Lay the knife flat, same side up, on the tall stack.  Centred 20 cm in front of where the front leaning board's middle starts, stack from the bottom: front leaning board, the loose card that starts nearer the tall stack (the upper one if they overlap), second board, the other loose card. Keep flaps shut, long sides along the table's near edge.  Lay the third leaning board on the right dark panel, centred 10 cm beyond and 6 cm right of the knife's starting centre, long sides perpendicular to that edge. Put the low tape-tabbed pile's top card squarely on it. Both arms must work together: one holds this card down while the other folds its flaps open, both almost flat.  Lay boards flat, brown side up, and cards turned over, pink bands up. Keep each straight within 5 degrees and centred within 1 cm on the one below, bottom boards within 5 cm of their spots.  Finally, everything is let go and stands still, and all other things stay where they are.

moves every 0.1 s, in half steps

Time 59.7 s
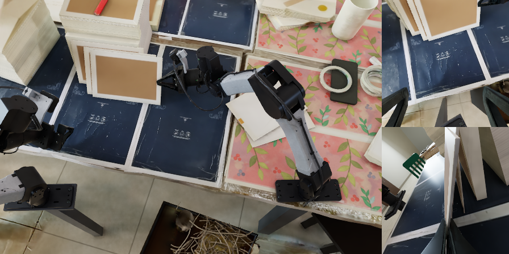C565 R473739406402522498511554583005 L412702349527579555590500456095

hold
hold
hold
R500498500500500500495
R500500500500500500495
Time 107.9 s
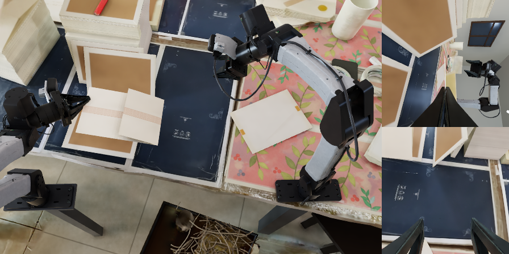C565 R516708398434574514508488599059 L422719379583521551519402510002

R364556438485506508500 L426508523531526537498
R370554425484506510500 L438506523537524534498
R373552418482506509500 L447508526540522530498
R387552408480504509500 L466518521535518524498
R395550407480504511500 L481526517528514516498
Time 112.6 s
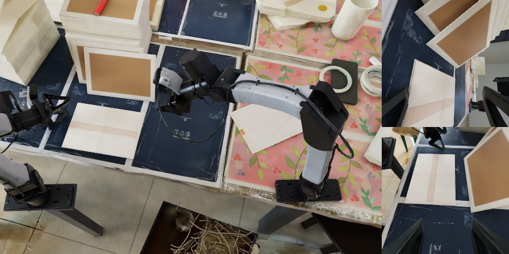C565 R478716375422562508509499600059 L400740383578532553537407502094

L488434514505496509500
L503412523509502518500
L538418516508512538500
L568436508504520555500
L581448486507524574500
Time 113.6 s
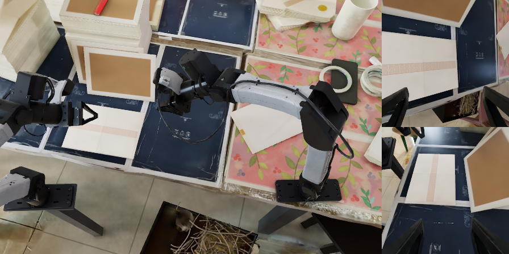C565 R478716375422562508509499600059 L424719361554579529584450477094

L445406439561514578500
L425400446566514569500
L423414472561506552500
L432424494553500537500
L451448513537494524500
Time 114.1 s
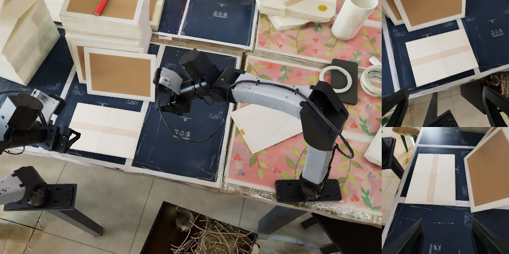C565 R478716375422562508509499600059 L415706347532583546588491454094

L467462517526492514500
L479468515519492507500
L484472510514496504500
L487472508512496502500
L489472506512496500500
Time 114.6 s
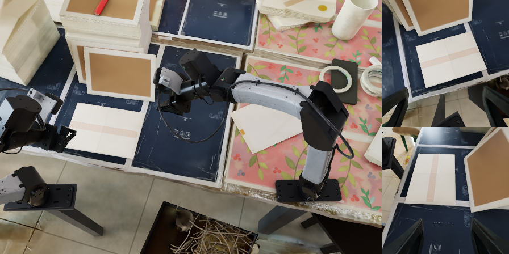C565 R478716375422562508509499600059 L413704348528581551589498455094

L491478507510496500500
L493486503506498501500
L498494502
hold
hold
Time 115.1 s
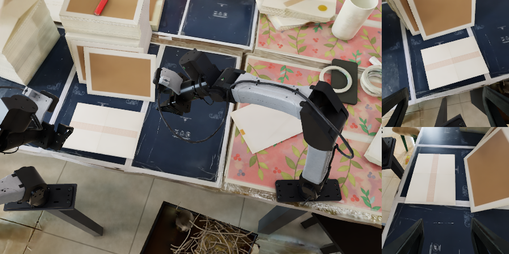C565 R478716375422562508509499600059 L412702349527579555590500457094

hold
R496508516493504507500
R491516533486506514500
R493538570467514529487
R504556604449520541487
R535572617434520545481
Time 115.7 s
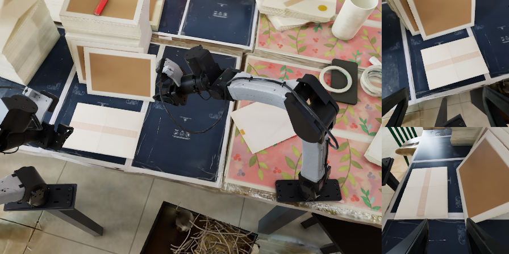C565 R475722388412546508515511598044 L412702349527579555590500457094

R554578608426514547487
R551566577431504542487
R542558555436498535492
R499542530452494521495
R466530521468494511500
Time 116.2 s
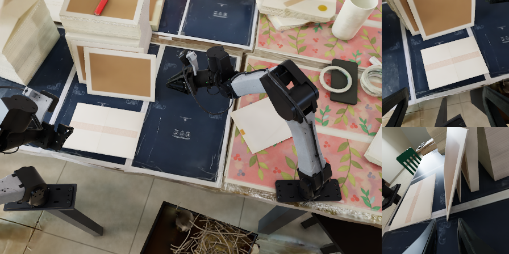C565 R481738404404527501514548587027 L412702349527579555590500457094

R454502523484496510500
R454478523496498510500
R468470513501498508500
R480474511501498506500
R488482510
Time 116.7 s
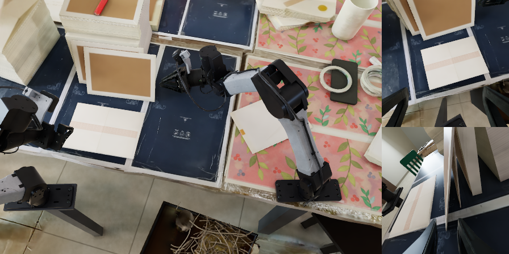C565 R476739406403524499512552585027 L412702349527579555590500457094

R490482511
R492482511
R492482511
R493486507
R497492506
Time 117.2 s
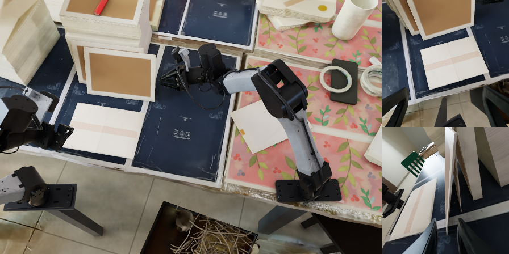C565 R475738407403523498511552585027 L412702349527579555590500456094

R499496504
hold
hold
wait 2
R496500501
R491502503
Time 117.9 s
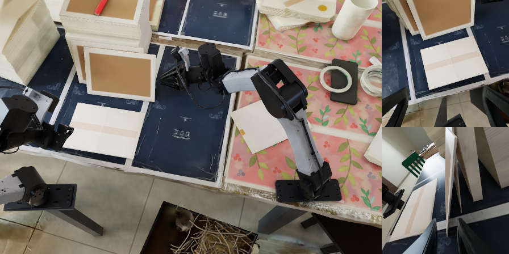C565 R475737407403522498511552585027 L412702349527579555590500456094

R481502503
R471504502
R465504501
R464504500
R473504502
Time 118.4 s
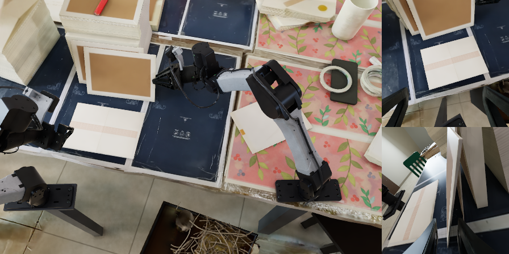C565 R469738407403522496508552585027 L412702349527579555590500456094

R481504503502506500500
R489502504502506498488
R493502505502506498488
R495498505502506500494
R495500503
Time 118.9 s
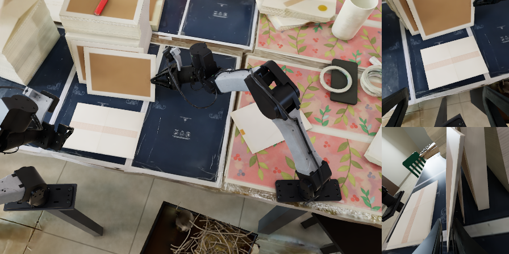C565 R468738408403522497509553585016 L412702349527579555590500456094

R495500503
R495502503
R498502502502502498491
R498502502502502498491
hold
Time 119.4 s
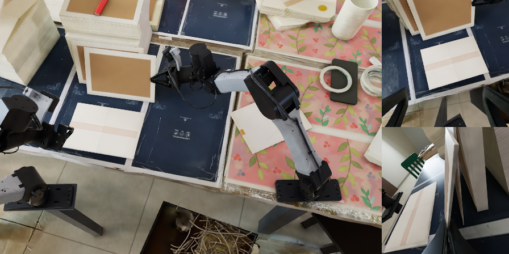C565 R468738408403522499511552585005 L412702349527579555590500456094

hold
hold
hold
R500500498500498500496
hold
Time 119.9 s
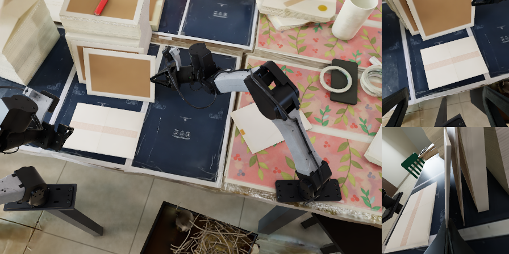C565 R467738408402522498510552585002 L412702349527579555590500456094

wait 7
R500496498
R501490496
R500474490498500500499
R498456484496500501499
R496420471479500503499
R494386459463500506499
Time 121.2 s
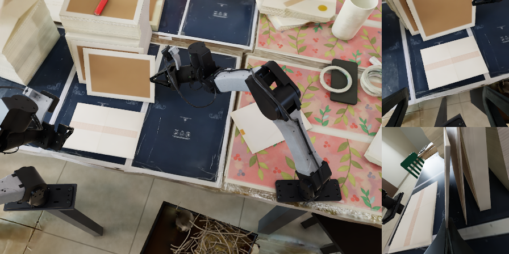C565 R467736407403525498513556582002 L412702349527579555590500456094

R486364435440502507499
R478350418426506509499
R464380389415512499499
R453420373409518488499
R444458364404522477499
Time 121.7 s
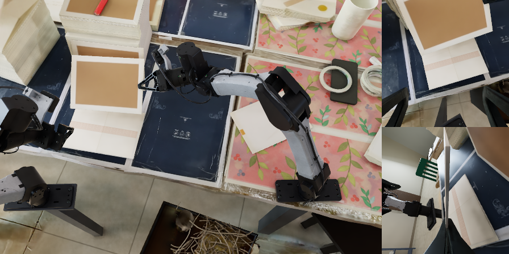C565 R459721387405528490521586547002 L412702349527579555590500456094

R444476366405528473499
R452482389417530477499
R461474413428532483499
R477478454451526492499
R487486482468522499499
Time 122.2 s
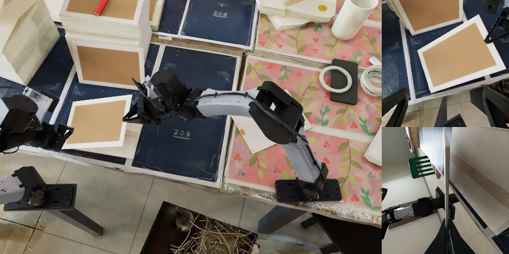C565 R450728364410541485541591502002 L412702349527579555590500456094

R494488501483516503499
R499498504489510504499
R502504498492506501499
R505506495492504501499
R505506495494502499499
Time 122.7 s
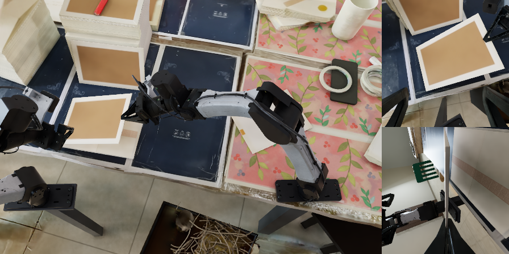C565 R449727365409539488540592497002 L412702349527579555590500456095

R505506495494502499499
R503502494494502499499
R503502494494502499499
R503502494
R503498496
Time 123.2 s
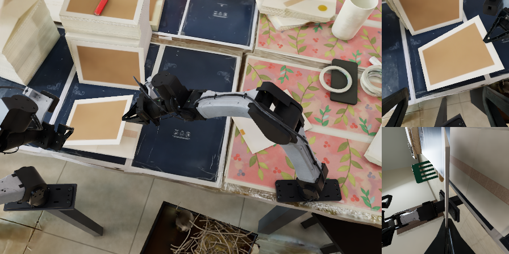C565 R450728365409540488541591495002 L412702349527579555590500456095

R500494498
R498492500
R500492500
R500492498
R500494498
R500494500
R500492500
R500492500
R500494500
R500496502
R502500502
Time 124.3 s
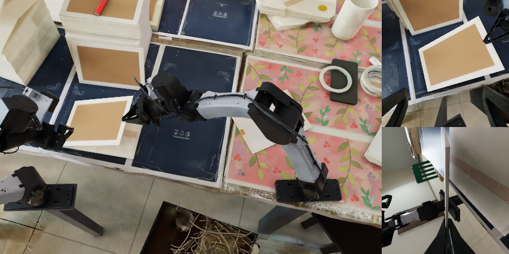C565 R450728365409540488540591494002 L412702349527579555590500456095

R503508505
R503516507504500501499
R505520507
R505526509
R505526507503500496514
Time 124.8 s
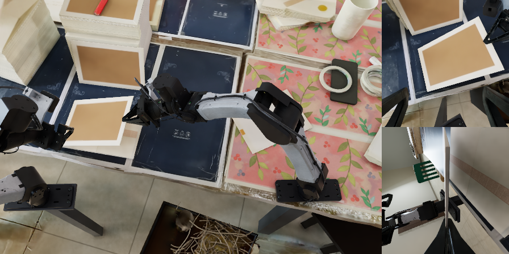C565 R450728365408538488539592495003 L412702349527579555590500456095

R503526509
R503526509
R503526509501500496494
R505526509501500496504
R505526507501500496506
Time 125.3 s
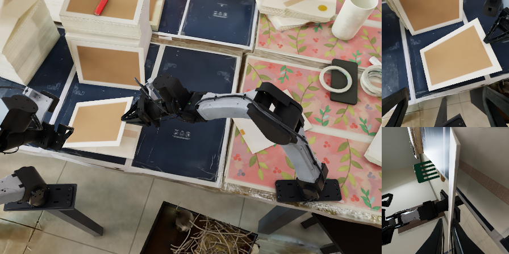C565 R450728365408538488538592496015 L412702349527579555590500456095

R505530509501500496520
R505532507501500496516
R503534507501500496526
R505538505499500494519
R505542505499500494527
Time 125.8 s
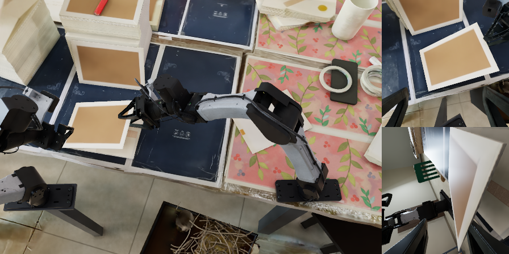C565 R450729365408537488538592496055 L412702349527579555590500456095

R505542505499500494519
R505544505499500496523
R505548505501500496515
R507554505499500494516
R507560505499500494510
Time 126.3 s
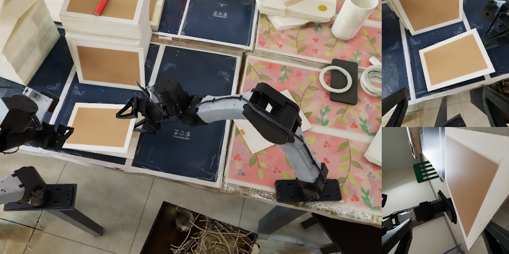C565 R450733364408537488538593496088 L412702349527579555590500456095

R516554504499500494509
R522548501499500494505
R535536499
R540522500
R542494504
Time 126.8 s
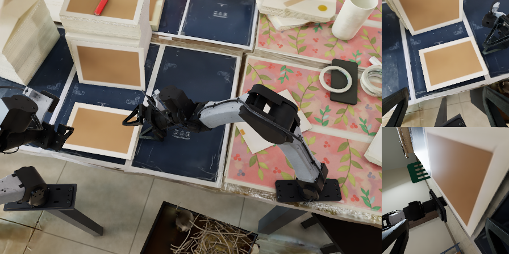C565 R455743362410542487543590494095 L412702349527579555590500456095

R537458510
R522418512505500507500
R515402508505498507500
R509414507503498507500
R502426510505498509500
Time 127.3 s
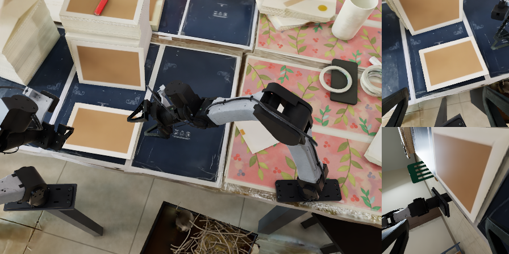C565 R459734362410542488543590494095 L412702349527579555590500456095

R500444512503498509500
R498454512503498507500
R498456514503498507500
R496452516505498509500
R494450515506498511500
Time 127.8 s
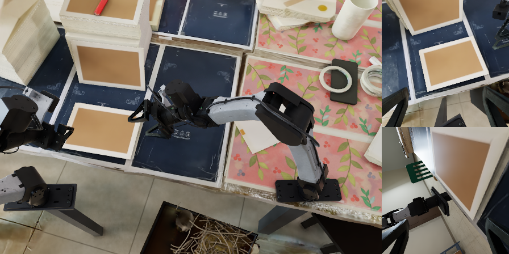C565 R460734362411543488544589494095 L412702349527579555590500456095

R494450515506498511500
R496456512505498509500
R497472506503498507500
R500492500
R500506498
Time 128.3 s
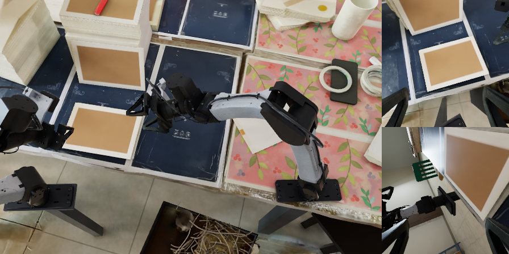C565 R459727363409539488540592497095 L412702349527579555590500456095

R500506500
R500506500
R500506500
R500506500
R500506500
R500506500
R500506500
R500508500
R514508512499506494500
R527510524498510490500
R563512552495522479500
R594506575496532473500
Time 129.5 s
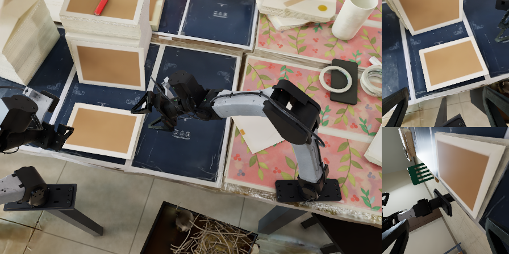C565 R465730368412546491547588491095 L412702349527579555590500456095

R618502585498538471500
R631504585501540470500
R641516570499540465495
R647522559498540461495
R651522546496538461495
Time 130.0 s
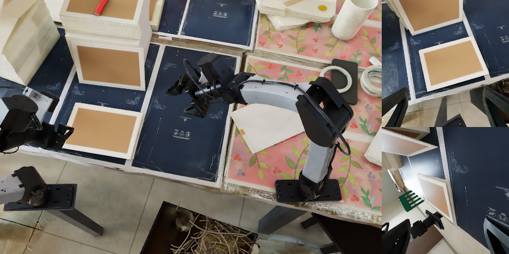C565 R492730383425565509561574472090 L412702349527579555590500456095

R654522538496536461500
R658522522494536461500
R660524513494534461500
R660524498492532460500
R660526488492532460500
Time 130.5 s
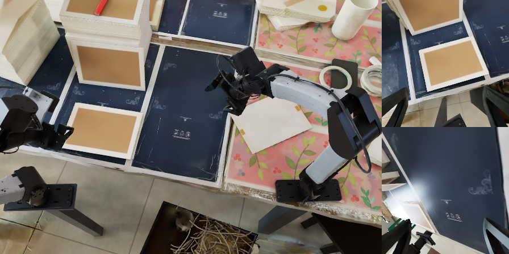C565 R524732386447583518568555451089 L412702349527579555590500456095

R657530490492532460495
R654532498492532458495
R653538520493534456500
R652544536495536455500
R656544540495536453500
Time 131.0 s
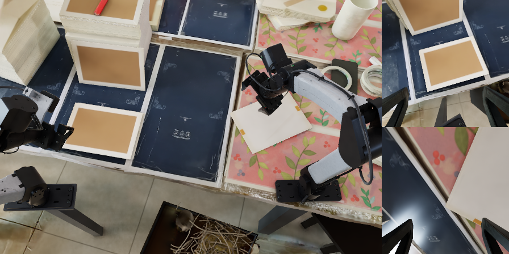C565 R554736390472593523564536432085 L412702349527579555590500456095

R660548539491536452500
R663548529485534451500
R664540523483532451500
R660528515485530453500
R657522506483528455500
